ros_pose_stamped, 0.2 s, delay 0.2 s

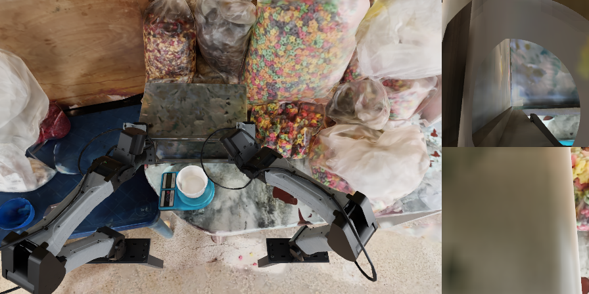R 316 -113 174, 69 -1 -73, 1 -100 1, 20. L 314 217 170, 69 -2 -72, 0 -100 3, 20. Camera -96 -22 943, 47 -2 -88, 0 -100 2
right_pose: {position: {x: 0.3163, y: -0.1135, z: 0.1740}, orientation: {x: 0.929, y: 0.005, z: 0.369, w: 0.006}}
right_gripper: {position: 0.0200}
left_pose: {position: {x: 0.3143, y: 0.2174, z: 0.1705}, orientation: {x: 0.927, y: 0.006, z: 0.374, w: 0.015}}
left_gripper: {position: 0.0198}

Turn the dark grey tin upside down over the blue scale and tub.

right_pose: {position: {x: 0.2711, y: -0.1080, z: 0.1626}, orientation: {x: 0.871, y: 0.016, z: 0.492, w: 0.002}}
right_gripper: {position: 0.0000}
left_pose: {position: {x: 0.2640, y: 0.2260, z: 0.1612}, orientation: {x: 0.870, y: 0.011, z: 0.493, w: -0.009}}
left_gripper: {position: 0.0000}
